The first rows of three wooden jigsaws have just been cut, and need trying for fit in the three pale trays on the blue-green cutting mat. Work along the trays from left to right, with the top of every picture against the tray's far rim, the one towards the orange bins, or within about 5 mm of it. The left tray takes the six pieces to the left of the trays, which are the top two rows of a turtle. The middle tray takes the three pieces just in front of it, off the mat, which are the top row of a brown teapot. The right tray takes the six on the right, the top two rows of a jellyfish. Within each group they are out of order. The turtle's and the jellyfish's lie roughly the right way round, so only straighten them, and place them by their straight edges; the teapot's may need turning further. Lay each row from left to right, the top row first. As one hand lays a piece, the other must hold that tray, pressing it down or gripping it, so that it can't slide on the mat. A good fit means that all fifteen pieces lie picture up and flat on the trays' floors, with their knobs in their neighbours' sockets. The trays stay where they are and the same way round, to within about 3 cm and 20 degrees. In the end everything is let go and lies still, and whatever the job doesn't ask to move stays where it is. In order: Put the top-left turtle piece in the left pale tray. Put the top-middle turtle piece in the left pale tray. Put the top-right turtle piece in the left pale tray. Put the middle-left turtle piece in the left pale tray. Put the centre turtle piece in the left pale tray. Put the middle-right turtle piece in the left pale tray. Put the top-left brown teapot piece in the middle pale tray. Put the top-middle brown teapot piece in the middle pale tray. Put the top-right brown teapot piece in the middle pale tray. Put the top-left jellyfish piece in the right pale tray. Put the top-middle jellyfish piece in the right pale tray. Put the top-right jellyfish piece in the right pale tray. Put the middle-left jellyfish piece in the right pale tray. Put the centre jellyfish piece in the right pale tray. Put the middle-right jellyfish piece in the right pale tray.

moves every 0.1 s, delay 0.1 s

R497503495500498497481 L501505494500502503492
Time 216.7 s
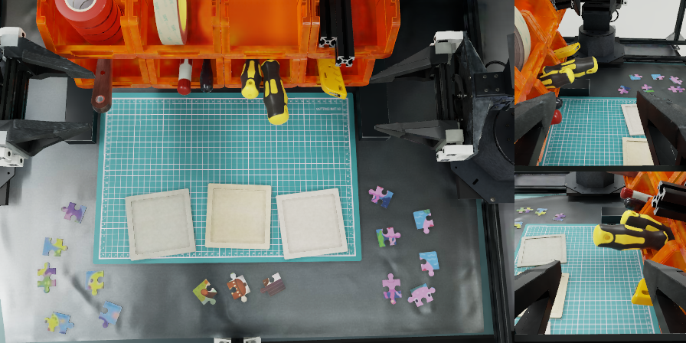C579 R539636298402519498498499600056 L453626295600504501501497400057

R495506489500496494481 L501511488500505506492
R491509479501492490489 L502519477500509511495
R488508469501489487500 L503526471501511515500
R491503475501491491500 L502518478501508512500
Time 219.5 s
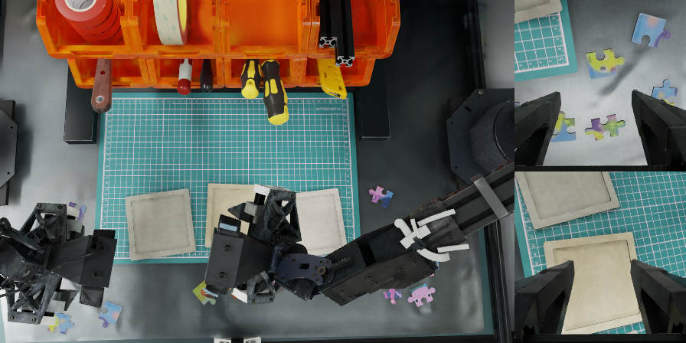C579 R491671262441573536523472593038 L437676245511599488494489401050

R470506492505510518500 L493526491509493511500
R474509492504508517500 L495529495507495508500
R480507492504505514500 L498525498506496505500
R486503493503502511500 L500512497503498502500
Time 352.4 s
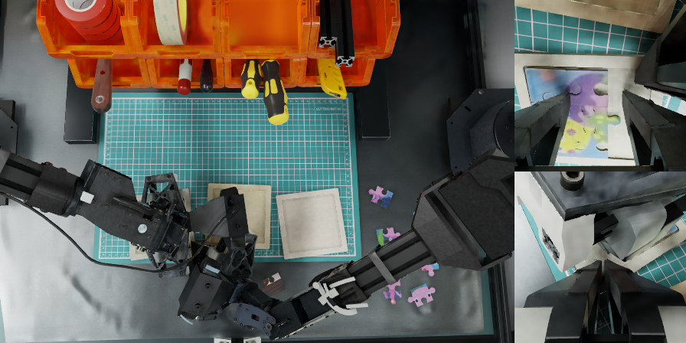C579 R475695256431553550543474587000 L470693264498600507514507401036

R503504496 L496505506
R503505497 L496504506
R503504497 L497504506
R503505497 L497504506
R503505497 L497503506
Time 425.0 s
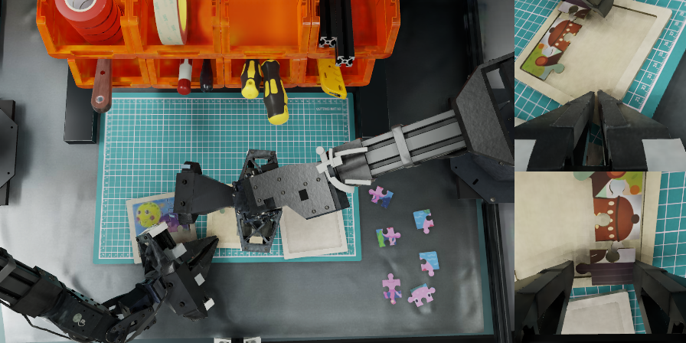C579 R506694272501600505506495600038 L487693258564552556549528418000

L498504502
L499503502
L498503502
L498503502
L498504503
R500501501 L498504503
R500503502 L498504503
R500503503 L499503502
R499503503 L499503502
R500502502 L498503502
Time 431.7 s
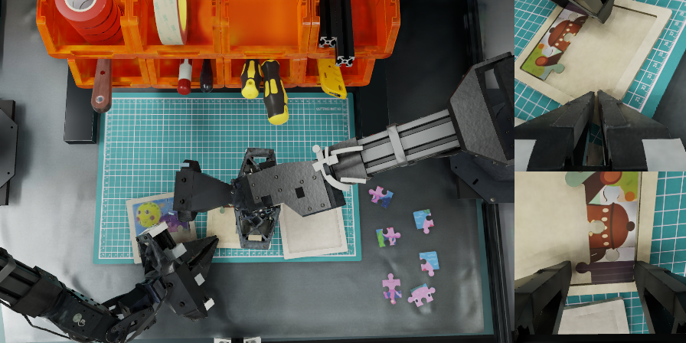C579 R506696273501600505505495600048 L487693258564552556549528418000

L499503502
L499504502
L498503503
L498504503
L498504503
L499503502
L499503502
L498503503
L498504503
L498504503
L499503502
L499503502
L498503502
L498504503
L498504503
L498503502
L498503503
L499503502
R499495500 L499504502
R499491500 L498504503
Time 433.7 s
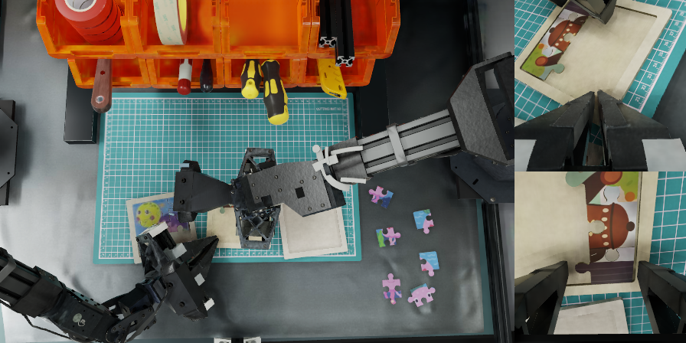C579 R506696273502600505505495600047 L487693258564552556549528418000

R506485498499499500505 L499500503
R515481497499497501505 L500496502
R528482496498497501500 L500494502
R537486494498497501500 L500491502
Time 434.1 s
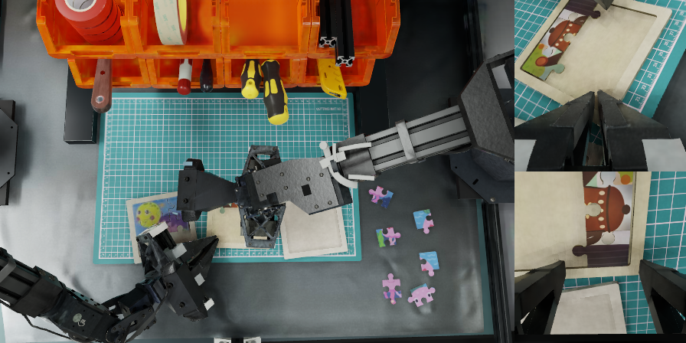C579 R510692274502600505504495600051 L487693258564552556549529418000

R539490491499496501500 L500489501
R541493489499495500500 L501486501
R543495489499496500500 L502483501
R541498492499497500500 L503481500
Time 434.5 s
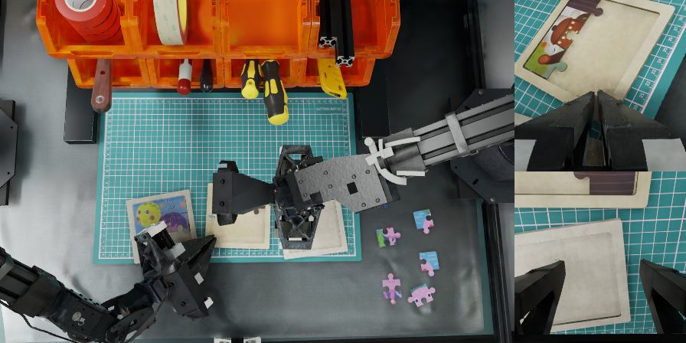C579 R523690272502600504499496600051 L486692259562554557549530418000

R542499492498497500500 L506479500
R543500492498496500500 L509480499
R541501492499497500500 L511479499
R542502491499497500500 L521480497498501497500
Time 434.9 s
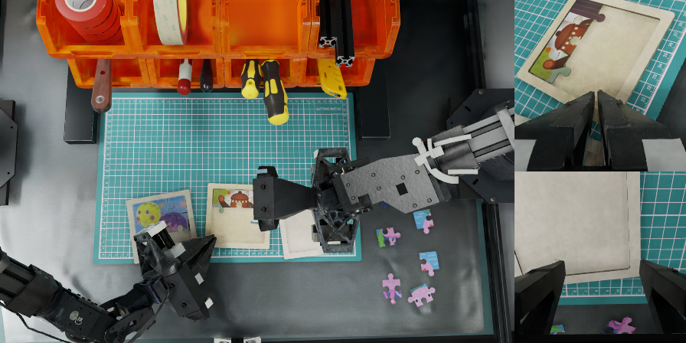C579 R536689271501600502496498600051 L487690259562554557548531418000

R545504492499497499500 L529479496498502497500
R542503493499496499500 L532481496498502497500
R543505493499496499500 L537485495499502498500
R545505493499497499500 L541488494499503498500
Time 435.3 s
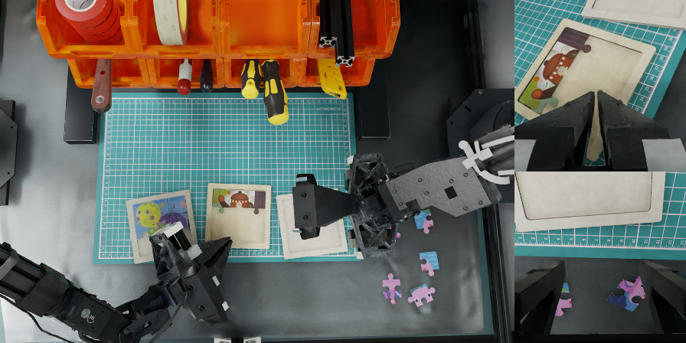C579 R549689269501600501493499600051 L496687257564554555546530416000

R543506494499497499500 L541488494499503498500
R543507494499497499500 L541490494499502497500
R543508495500497499500 L541491494499502497500
R541508495500496498500 L539491495499502498500
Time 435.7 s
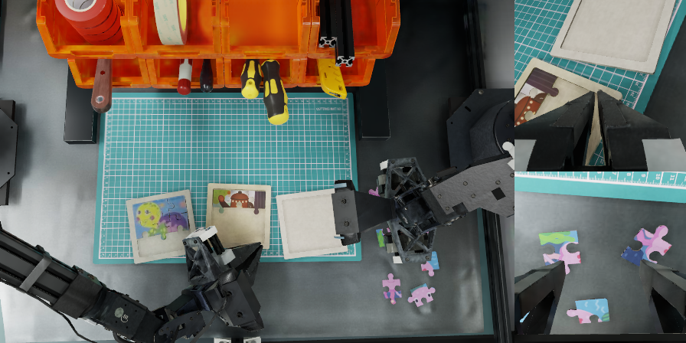C579 R563690267500600500490500600051 L508687255565555552543530415000

R530507497500497498500 L529490497
R525508499 L517489499499501497500
R523509499501499498500 L509489498499501497500
R523509499501498498500 L506488498
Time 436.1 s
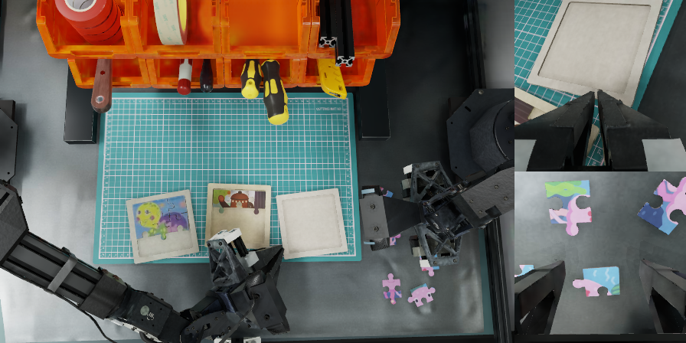C579 R571691266500600499488501599051 L514687254566555551542530414000

R521509499501497498500 L506488499
R518508500 L506488499
R516508500 L506488499
R515507500 L505489500
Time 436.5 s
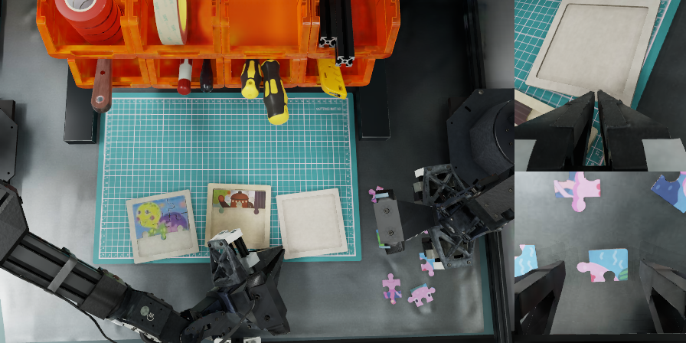C579 R575692265500600499486501599051 L515687254566555551542529414000

R514507500 L503491501
R515507501501499498500 L502492500
R513507501 L502493500
R510506501 L502493499
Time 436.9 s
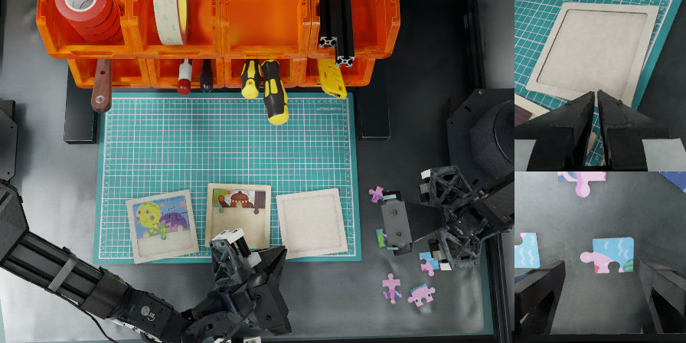C579 R578693265500600498486501599051 L515686254567554551542529414000

R507505501 L501495500
R507505502 L500497501
R506505502
R506505502
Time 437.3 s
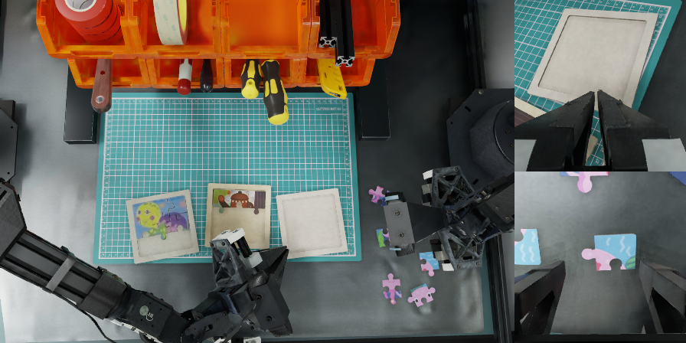C579 R578693265500600498486502599051 L516684254567554551542528414000

R505504502
R504503501
R503503501
R502502501
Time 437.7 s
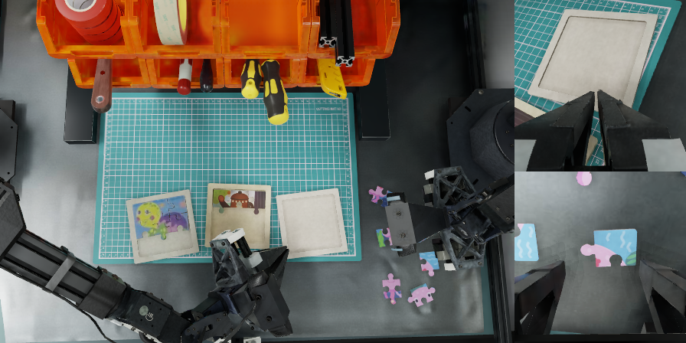C579 R580694265501600499485501599051 L516684254567554551542528414000

hold
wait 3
R496501500
R494503500
R493502500
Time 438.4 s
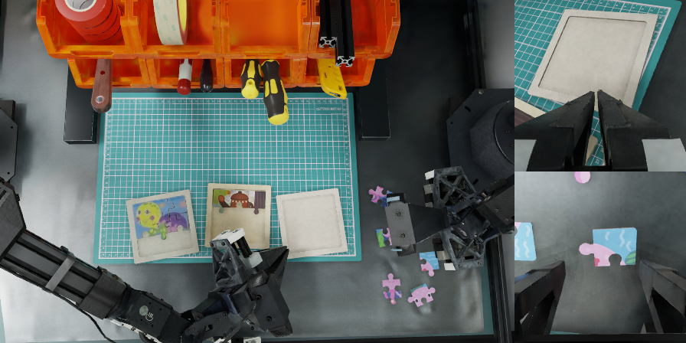C579 R580695265502600500485500599051 L516684254567554551542528414000

R493502500499499501500
R492502499
R493501499
R495501499
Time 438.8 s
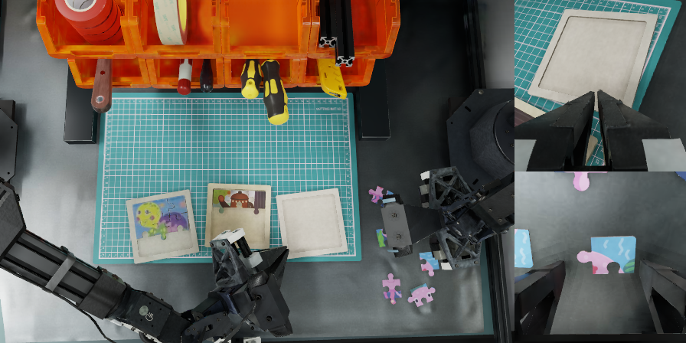C579 R579696266502600500484500599051 L516684254567554551542528414000

R496501499
R496502499
R496503499
R497503500
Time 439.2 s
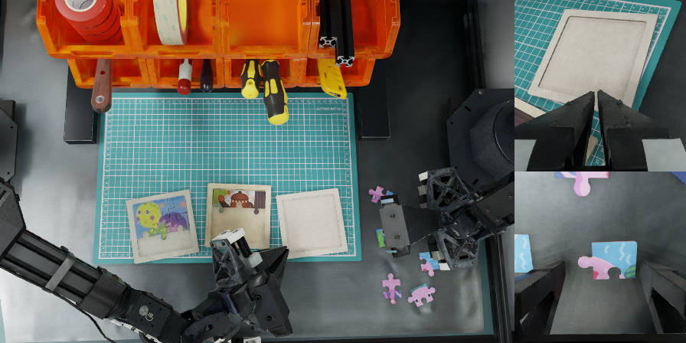C579 R578697265501600500484501599051 L516684254567554551542528414000

R497502500
R498501501
R499501502
R499500502
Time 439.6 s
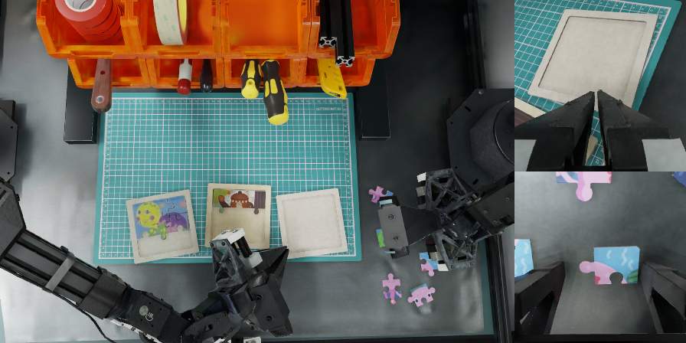C579 R578697265501600499484501599051 L515684254567554551542528414000

R499500502
R499500502
R499500502
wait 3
R499500502
R499500502
hold
R499500502
R499500502
R499500502
R499500502
R499501502
R500502502
R500502502
R499502502
R499501501500501500483
R499501501500501500483
R499500501500500500489
R499498500
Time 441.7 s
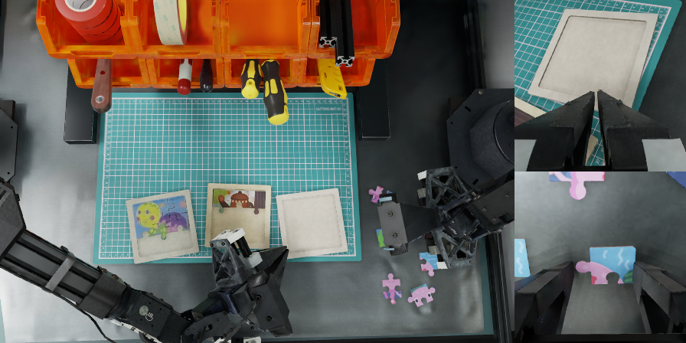C579 R578697266502600500485501599038 L515684254567554551542528414000

R499498500
R499498500
R499495500500500501506 L506509499
R499491500 L512518498500499500500
R494487499 L512522499
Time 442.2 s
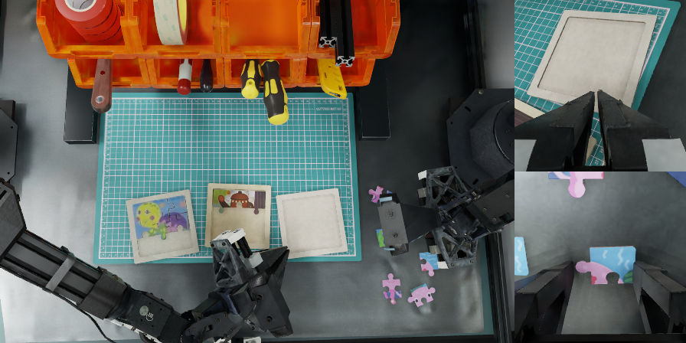C579 R579697266502600500484500599038 L517685253568553550542528414000

R487483498 L508523501
R473482496499501502500 L504518501
R461483497500502502500 L502515502
R463487497 L502512501
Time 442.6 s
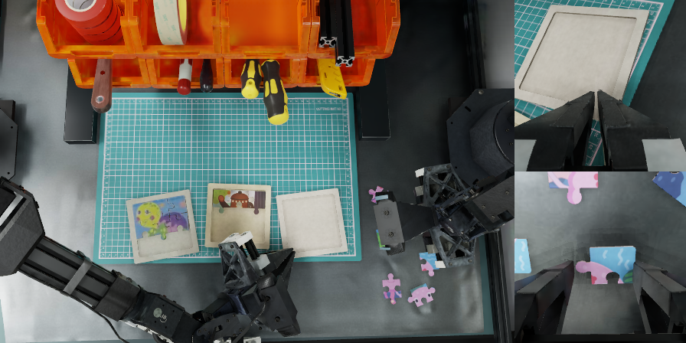C579 R573692266502600501485500599038 L519690253567553551543528414000

R462490498 L501511501
R460491498501501501500 L501512501
R460492498 L500511501
R458493498500502501500 L500513500
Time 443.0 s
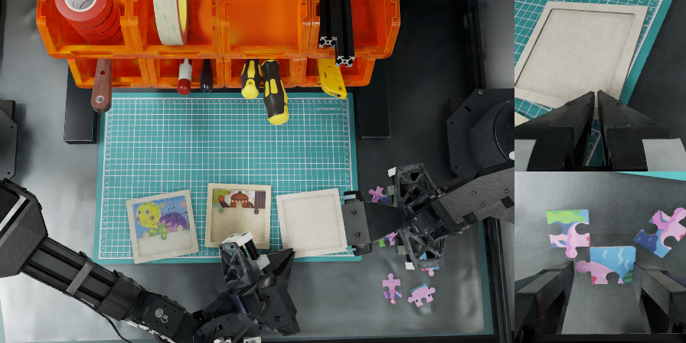C579 R561691266502600502487498599038 L519691253567553551543528414000

R456494498500502502500 L499513500
R458494499 L499513499
R458494499501502502500 L499511499
R455495499 L499510500
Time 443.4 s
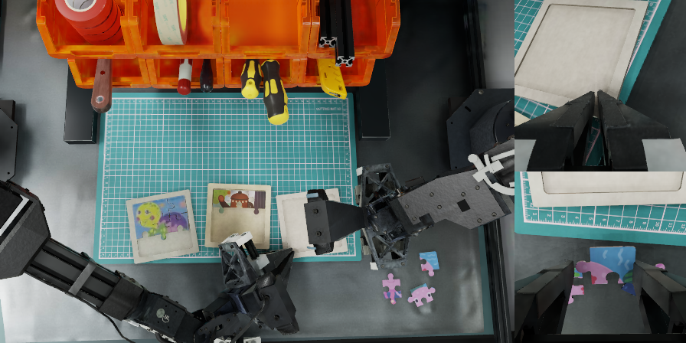C579 R548690266502600503489497599038 L518693253567553551543528414000

R458495499 L499509499
R459496500500501502500 L499509499
R461496501501502502500 L499508499
R464496501501502503500 L499509499
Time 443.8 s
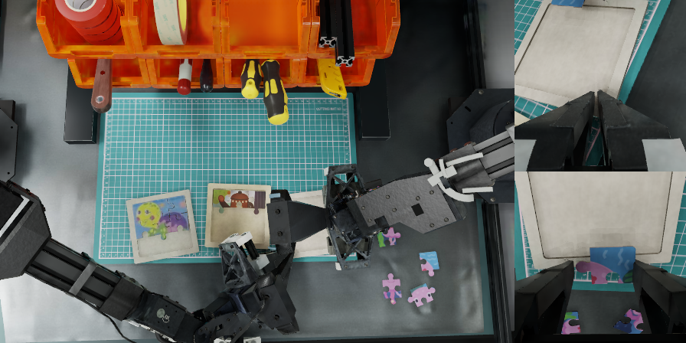C579 R536691266503600504490496599038 L519693253567553551543528414000

R470496501 L499508499
R479494500 L499508500
R482495500 L498507500
R483496501 L499507500
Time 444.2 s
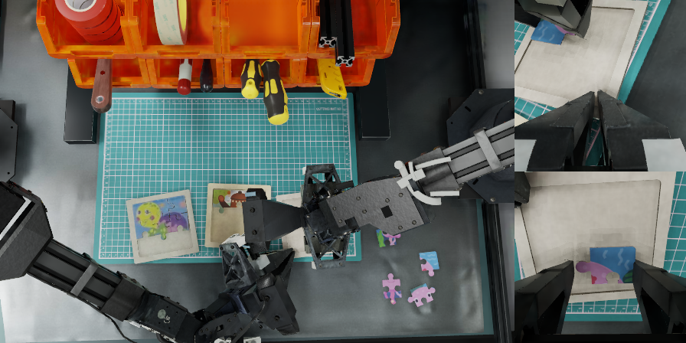C579 R529692267503600505491495599038 L519693253568553552543528414000

R483496502 L498507500
R483496502 L498506500
R484495501 L498506501
R485496501 L498506500
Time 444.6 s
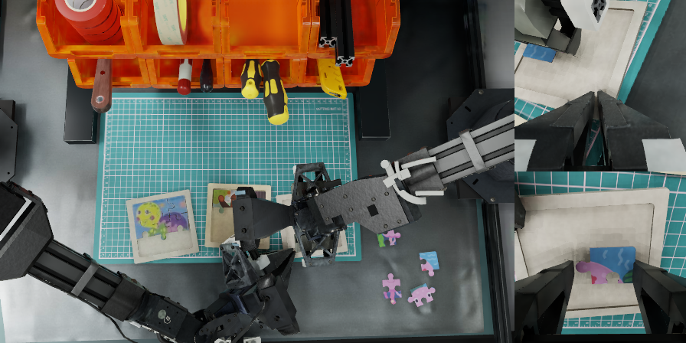C579 R526694267503600505491495599038 L519693253568552552543528414000

R487494500 L498506500
R489494501 L498506500
R490494501 L498506500
R491494501 L498506500
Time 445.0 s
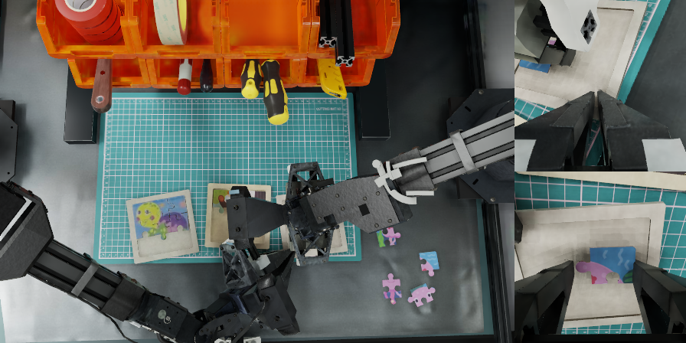C579 R525694268503600505491495599038 L519693253568552552543528414000

R491494501 L498506500
R492492500 L498506500
R492492500 L498506500
R492492499 L498506500
R492492499 L498506500
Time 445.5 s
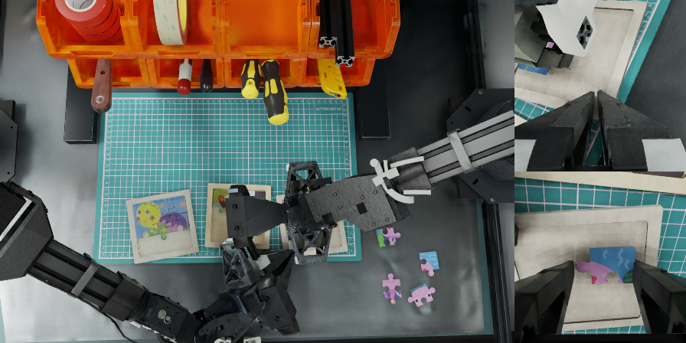C579 R524695268503600505491495599038 L519693253568552552543528414000

R493492499 L498506500
R496494500 L498506500
R497495500 L498506500
R499496499 L498506500
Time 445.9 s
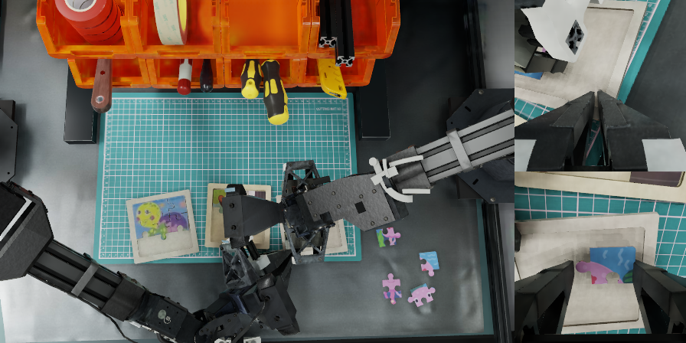C579 R523694268502600505491495599038 L519693253568552552543528414000

R499496499 L498506500
R499496499 L498506500
R499498500 L498506500
L498506500
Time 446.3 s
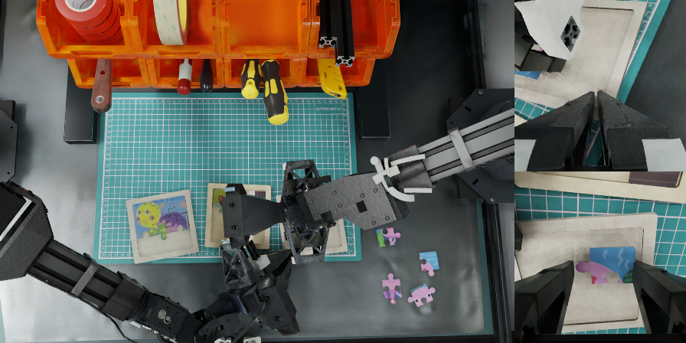C579 R522693268501600505491495599038 L519693253568552552543528414000

L498506500
L498506500
R499502501 L498506500
R497504502 L498506500
R497507503500499500500 L498506500
R497508503 L498506500
R498508502 L498506500
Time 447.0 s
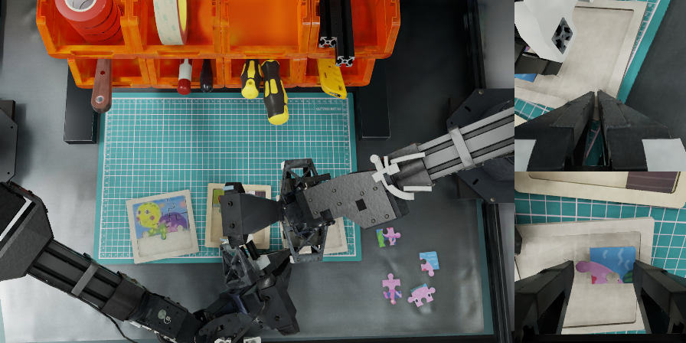C579 R521693269499600504490496599038 L519693253568552552543528414000

R499508502 L498506500
R500509503 L498506500
R501509503 L498506500
R502510502 L498506500
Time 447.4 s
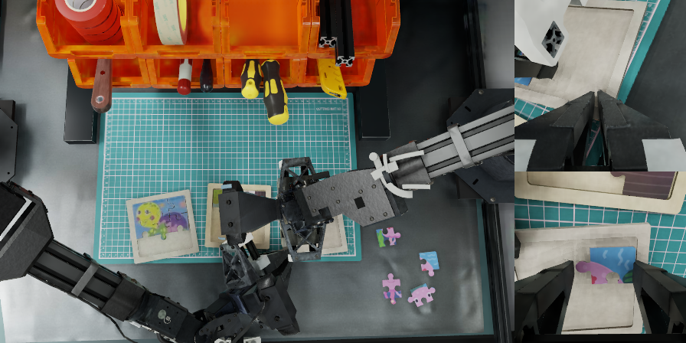C579 R520693269498600504490496599038 L519693253568552552543528414000

R502510501 L498506500
R502510501 L498506500
R502511502501500497500 L498506500
R502511502501500497500 L498506500
R502510501 L498506500
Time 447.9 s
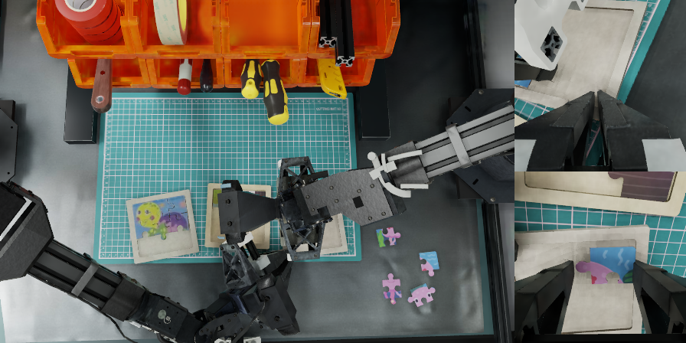C579 R520694269499600504490496599038 L519693253568552552543528414000

R503509501 L498506500
R503509501 L498506500
R502506501 L498506500
R501503501 L498506500
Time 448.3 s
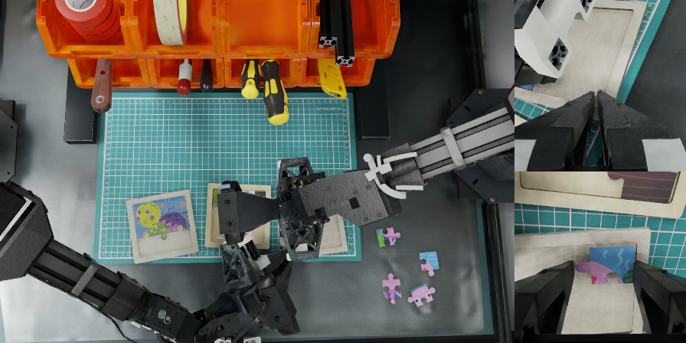C579 R521695269500600504490496599038 L519693253568552552543528414000

L498506500
L498506500
L498506500
L498506500
L498506500
L498506500
L498506500
R500500500500500500514 L498506500
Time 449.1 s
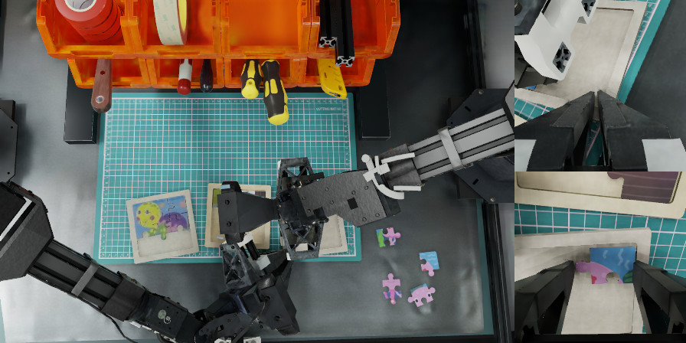C579 R521696270501600504490496599038 L519693253568552552543528414000

R500500500500500500508 L498506500
L498506500
L498506500
L498506500
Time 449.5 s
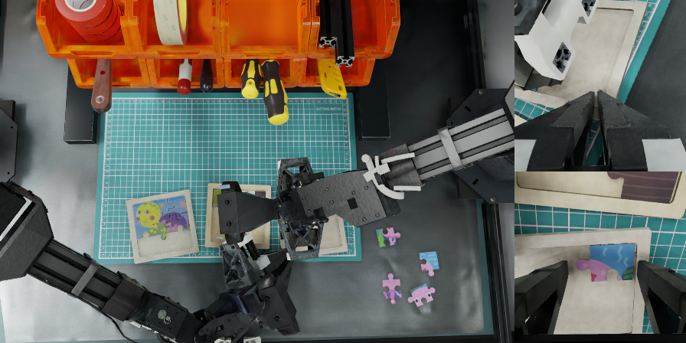C579 R521696270501600504490496599047 L519693253568552552543528414000

L498506500
L498506500
L498506500
L498506500
L498506500
L498506500
L498506500
L498506500
L498506500
L498506500
L498506500
L498506500
L498506500
L498506500
L498506500
R499496500 L498506500
R499491499 L498506500
R509487498500498500495 L498506500
R519484497499496501495 L498506500
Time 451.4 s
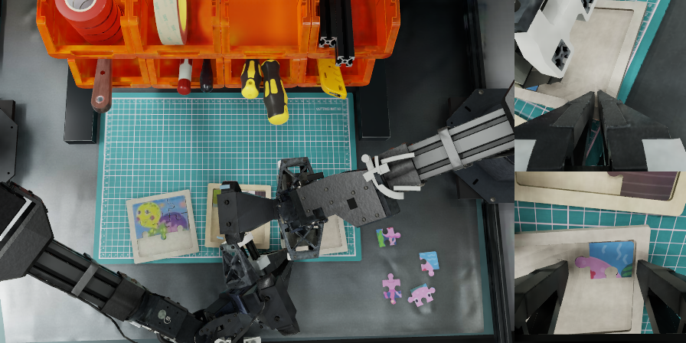C579 R522695270502600505490495599045 L519693253568552552543528414000

R530483493498495501500 L498506500
R538484487498495501500 L498506500
R539486483498495501500 L498506500
R541490481498495501500 L498506500
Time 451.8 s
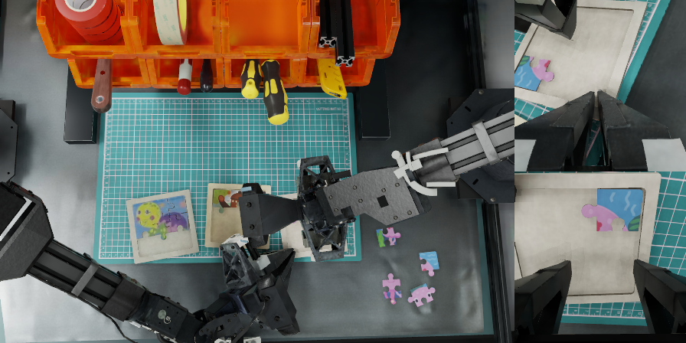C579 R532691268502600504485496599042 L519693253568552552543528414000

R541493481498496501500 L498506500
R540494481498496501500 L498506500
R540496479499496501500 L498506500
R540498478499496500500 L498506500
